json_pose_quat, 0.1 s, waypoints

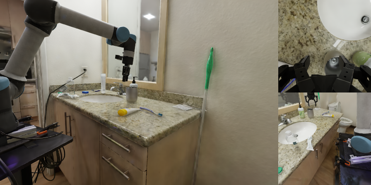R 488 -440 167, -4 11 -99, 100 9 -3, 62. Camera -440 -732 230, 97 20 -15, 21 -98 3
{"arm": {"position": [0.488, -0.440, 0.167], "rotation": [0.051, -0.675, -0.736, -0.028], "gripper": 0.062}}

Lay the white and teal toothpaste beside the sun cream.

{"arm": {"position": [0.488, -0.440, 0.169], "rotation": [0.044, -0.678, -0.734, -0.023]}}
